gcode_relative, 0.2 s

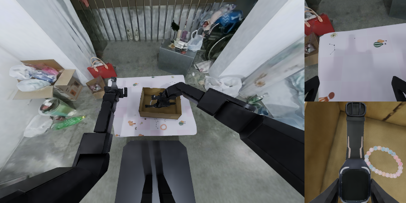R 524 -24 105, -4 43 -90, 99 15 3, 41. L 616 279 183, 84 10 -53, 3 -99 -14, 99. Base. Camera 218 25 688, 50 0 -87, 1 -100 0

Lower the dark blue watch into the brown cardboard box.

T1 G91 G1 X3.7 Y-3.6 Z-27.6 A-0.5 B0.5 C0.4 S0.0
T2 G91 G1 X0.0 Y0.0 Z0.0 A0.0 B0.0 C0.0 S99.0
